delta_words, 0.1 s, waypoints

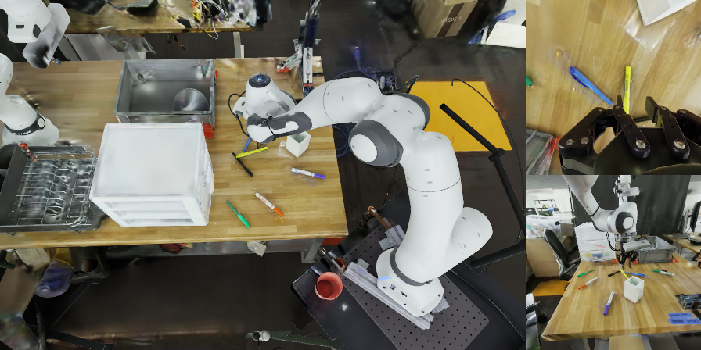R -8 1152 718, -1 100 -2, 34 -1 -94, 40. Camera 1229, 1 90 44, 100 -1 0

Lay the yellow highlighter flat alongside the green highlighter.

R left 8 down 5 away 7 ccw 1 close 1
